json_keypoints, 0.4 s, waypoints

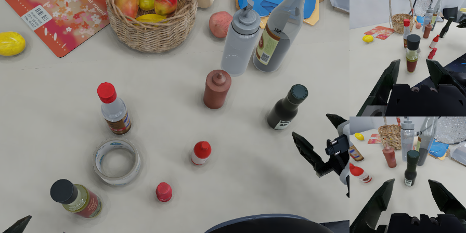R 272 -208 112, 86 31 -41, 34 -94 0, 69. L 150 239 167, 79 -45 -41, -49 -87 1, 53. Camera 99 58 668, 37 -4 -93, -12 -99 0
{"right": {"points": [169.0, -245.3, 160.7, 257.1, -166.1, 112.1, 287.3, -250.2, 112.0]}, "left": {"points": [55.3, 293.4, 215.8, 132.6, 207.4, 167.1, 168.3, 271.1, 166.1]}}

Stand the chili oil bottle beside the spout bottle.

{"right": {"points": [153.0, -256.8, 142.7, 237.7, -175.6, 91.1, 270.3, -259.5, 91.1]}, "left": {"points": [55.5, 293.4, 215.8, 132.8, 207.4, 167.2, 168.4, 271.0, 166.2]}}
